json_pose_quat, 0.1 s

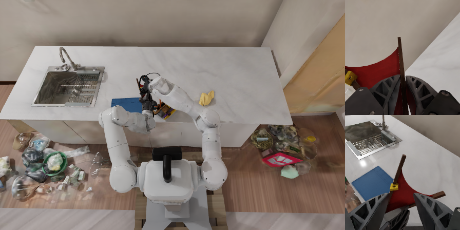R 597 159 340, 56 47 -68, 71 -70 10, 36. L 609 147 235, 100 -1 -4, -4 -62 -79, 7. Camera -182 -29 1351, 48 1 -88, -2 -100 -2
{"right": {"position": [0.597, 0.159, 0.340], "rotation": [0.112, -0.838, -0.370, -0.385], "gripper": 0.036}, "left": {"position": [0.609, 0.147, 0.235], "rotation": [0.301, -0.646, 0.319, -0.624], "gripper": 0.007}}

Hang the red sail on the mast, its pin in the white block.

{"right": {"rotation": [0.111, -0.839, -0.369, -0.385]}, "left": {"position": [0.610, 0.144, 0.241], "rotation": [0.302, -0.635, 0.335, -0.627], "gripper": 0.000}}
